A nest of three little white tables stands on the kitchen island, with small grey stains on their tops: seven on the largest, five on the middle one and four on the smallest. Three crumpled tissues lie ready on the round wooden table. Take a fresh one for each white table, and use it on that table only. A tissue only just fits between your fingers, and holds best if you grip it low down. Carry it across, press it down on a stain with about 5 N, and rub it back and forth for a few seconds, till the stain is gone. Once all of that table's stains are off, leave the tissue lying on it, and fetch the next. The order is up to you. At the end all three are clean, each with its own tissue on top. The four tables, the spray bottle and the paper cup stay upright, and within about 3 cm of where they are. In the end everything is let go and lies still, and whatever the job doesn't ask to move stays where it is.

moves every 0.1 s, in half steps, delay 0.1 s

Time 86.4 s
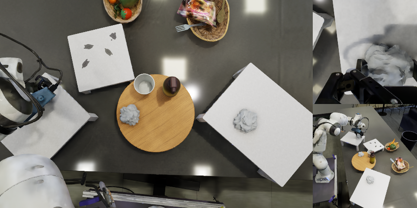C585 R390698278499600499428499431078e466595192

R497496505
hold
R501496497
R501496497
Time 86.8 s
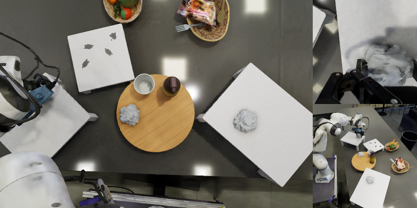C585 R389698279500600499429500430078e465596193

R501496497
R503496497
R503496497
R503496497
R503496497
R503496497
R503490497500500500514
R503486497500500500509
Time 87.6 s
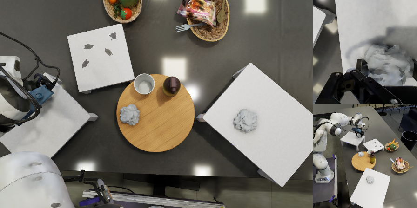C585 R389698279500600500428500430078e465596193

R503466497500500500509
R503448497500500500505
R539424489500510500500
R575408479500520500500
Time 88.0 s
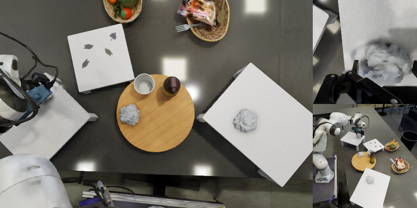C585 R390693279501600500428501431087e467593191

R626424466498530501500
R663448452497536503500
R687480440497538505500
R694502431497540505500
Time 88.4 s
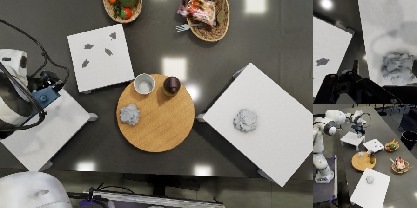C585 R411682278503600500418502443087e474586181

R689514429500540506500
R683518429503540508500
R677520430503540508500
R676522433504540507500
